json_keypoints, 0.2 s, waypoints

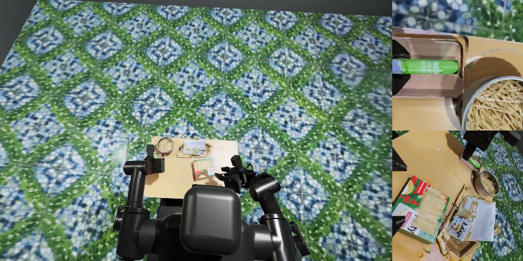R 303 -102 182, 28 68 -68, 66 -65 -38, 53. L 357 312 19, 26 2 -97, 8 -100 0, 18. Camera 75 46 1335, 39 0 -92, 5 -100 2
{"right": {"points": [269.5, -183.5, 263.7, 279.4, -78.5, 195.7, 327.3, -126.3, 168.1]}, "left": {"points": [325.9, 309.4, 134.4, 358.6, 292.9, 18.5, 355.7, 330.9, 18.6]}}

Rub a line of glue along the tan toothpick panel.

{"right": {"points": [271.6, -187.3, 256.1, 285.9, -74.5, 203.5, 323.4, -121.5, 162.9]}, "left": {"points": [322.4, 306.6, 159.3, 354.6, 299.7, 43.5, 352.9, 319.6, 43.6]}}
